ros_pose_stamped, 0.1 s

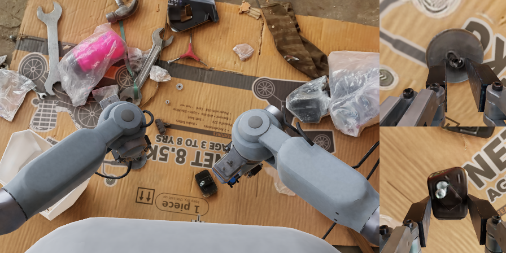R 320 -112 58, 0 1 -100, 72 70 1, 37. L 338 151 27, 0 2 -100, 50 -87 -2, 20. Camera 92 -1 1211, 27 1 -96, 5 -100 0
right_pose: {position: {x: 0.3201, y: -0.1116, z: 0.0583}, orientation: {x: -0.389, y: -0.921, z: -0.005, w: 0.004}}
right_gripper: {position: 0.0372}
left_pose: {position: {x: 0.3376, y: 0.1507, z: 0.0274}, orientation: {x: -0.966, y: -0.259, z: -0.001, w: 0.012}}
left_gripper: {position: 0.0198}

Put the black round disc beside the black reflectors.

right_pose: {position: {x: 0.2677, y: -0.0506, z: 0.0608}, orientation: {x: -0.438, y: -0.899, z: -0.008, w: 0.011}}
right_gripper: {position: 0.0000}
left_pose: {position: {x: 0.3366, y: 0.1516, z: 0.0254}, orientation: {x: -0.966, y: -0.259, z: -0.001, w: 0.016}}
left_gripper: {position: 0.0000}
